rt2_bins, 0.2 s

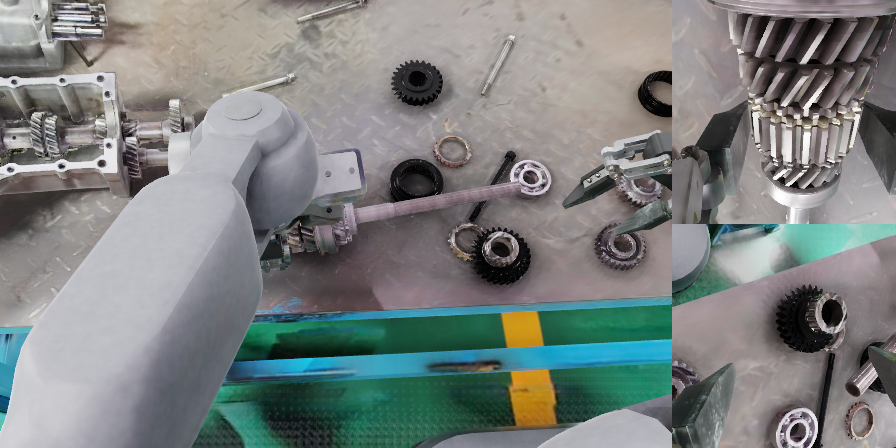R 282 95 112, -10 55 -83, 21 83 52, 78. L 319 448 30, 26 4 -96, -96 -11 -26, 56. Camera 10 389 710, 42 -2 -91, -5 -100 0

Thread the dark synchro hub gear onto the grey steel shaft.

0 124 109 126 112 102 157 26 128 128 128 128 128 128 209
